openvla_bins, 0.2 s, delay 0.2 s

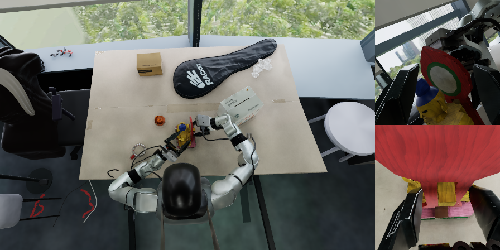R 27 23 982, -83 27 49, -10 -93 34, 48. L -14 53 888, 75 -66 -9, 65 70 31, 54. Camera 1039, 0 -33 -94

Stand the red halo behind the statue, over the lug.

128 128 128 128 128 128 15 132 126 129 132 128 126 167
